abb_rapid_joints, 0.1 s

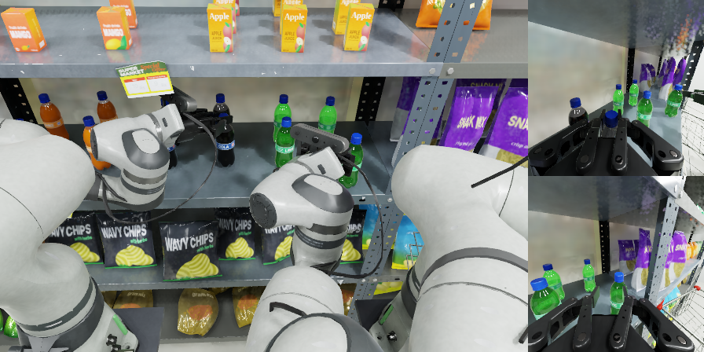R joints -33 -89 124 -163 34 162 91, 410 -218 155, 78 -60 -17, -60 -80 0, 50. L joints -112 -89 118 -147 30 210 75, 550 67 160, 60 -78 -18, -79 -61 1, 27. Camera -328 13 690, 76 -5 -64, -5 -100 2
T_ROB_R: MoveAbsJ [-32.7,-88.9,124.1,-163.3,34.2,162.5,90.8], vmax, fine, tool0;
T_ROB_R: g_MoveTo 50.1;
T_ROB_L: MoveAbsJ [-111.9,-88.5,117.9,-146.7,30.0,209.8,74.9], vmax, fine, tool0;
T_ROB_L: g_MoveTo 26.6;

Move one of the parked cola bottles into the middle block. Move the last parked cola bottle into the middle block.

T_ROB_R: MoveAbsJ [-33.1,-87.6,123.4,-164.0,31.2,162.5,92.9], vmax, fine, tool0;
T_ROB_L: MoveAbsJ [-112.0,-88.9,118.3,-146.3,30.9,209.7,74.6], vmax, fine, tool0;
T_ROB_L: g_MoveTo 0.3;
